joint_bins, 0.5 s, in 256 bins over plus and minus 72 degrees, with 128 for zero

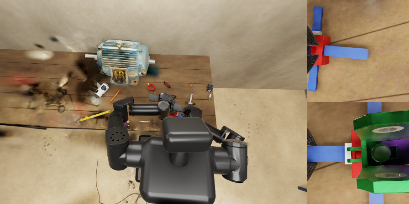R joints -16 -34 62 -112 43 77 68, 279 -166 26, 0 0 -100, 96 -27 0, 24. L joints -47 22 -85 -111 151 -75 74, 321 -8 118, -3 -16 -99, 98 -20 0, 13. Camera 50 92 1179, 29 2 -96, 8 -100 0

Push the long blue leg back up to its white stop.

128 128 128 127 128 128 129 0 125 124 125 132 127 124 130 0
